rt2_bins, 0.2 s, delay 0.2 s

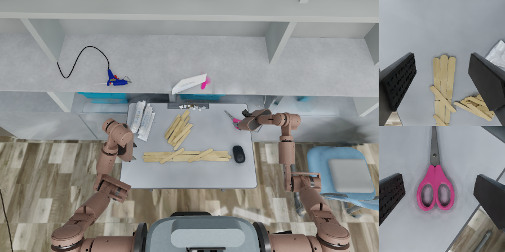R 641 -265 45, 41 31 -86, 60 -80 0, 79. L 435 301 103, 0 -10 -99, 100 3 0, 59. Camera 27 51 1311, 42 -2 -91, -1 -100 2

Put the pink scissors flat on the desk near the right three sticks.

0 126 130 125 128 127 130 7 128 128 128 128 128 128 68
